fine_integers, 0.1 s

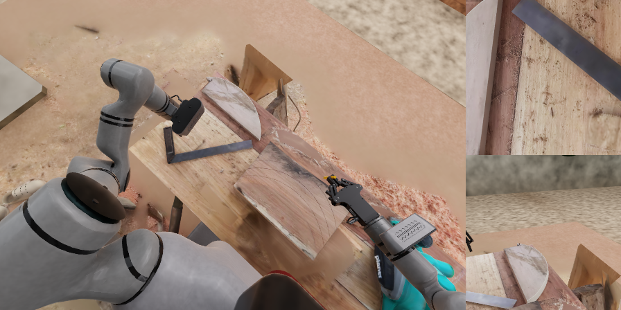R 386 -36 160, 32 87 -38, 94 -34 0, 6. L 247 416 73, 23 -6 -97, -97 -10 -22, 64. Camera 126 122 721, 21 17 -96, 68 -74 2
38557,-3587,15962,-17922,-12584,-11986,607,24677,41552,7326,-22282,20278,-3203,6420

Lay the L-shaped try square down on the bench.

38555,-3572,15962,-17916,-12581,-11988,0,22811,43387,7139,-20423,22461,-2154,6420
